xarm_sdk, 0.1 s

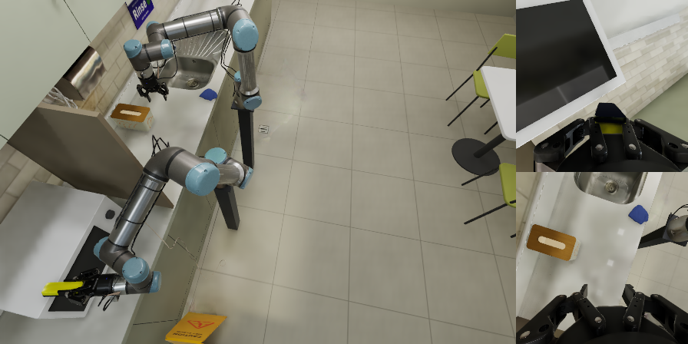R 373 73 309, -1 -1 -100, -95 -32 1, 79. L 337 997 311, 95 27 15, -31 84 45, 37. Camera -353 928 1293, 10 -47 -87, -98 -21 0
right.set_servo_cartesian([372.8, 72.8, 309.3, 179.6, -0.2, -71.0])
right.set_gripper_position(768)
left.set_servo_cartesian([337.1, 997.2, 310.8, 72.1, 61.8, 90.2])
left.set_gripper_position(359)

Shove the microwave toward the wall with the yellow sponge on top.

right.set_servo_cartesian([372.8, 72.8, 309.6, 179.6, -0.2, -71.0])
left.set_servo_cartesian([354.3, 983.2, 324.5, 75.5, 73.6, 90.3])
left.set_gripper_position(0)
